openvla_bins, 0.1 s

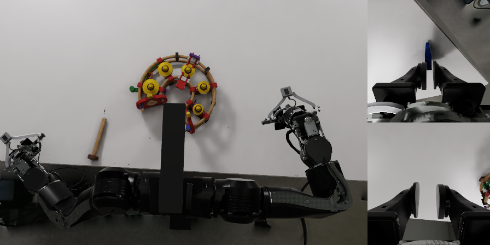R 308 -40 1434, -8 -32 94, -98 19 -2, 25. L -542 79 1548, -37 -23 90, -71 70 -11, 10. Camera 1560, 0 -15 -99

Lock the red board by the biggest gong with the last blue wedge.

128 128 128 128 128 128 78 128 128 124 128 128 128 0
